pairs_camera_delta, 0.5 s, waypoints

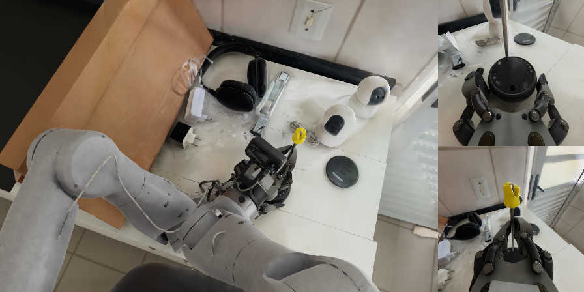R 148 9 759, 67 -65 34, 74 62 -27, 5. L 127 96 912, 85 -32 41, 47 81 -35, 102. Camera 904, 0 -40 -92

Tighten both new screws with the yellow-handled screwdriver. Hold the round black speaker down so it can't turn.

R: position x=+1 y=-6 z=-15 rotation rx=+0.3 ry=-4.8 rz=-10.5 grip=-5 | L: position x=+0 y=+0 z=+0 rotation rx=+0.1 ry=+0.1 rz=+0.0 grip=-41
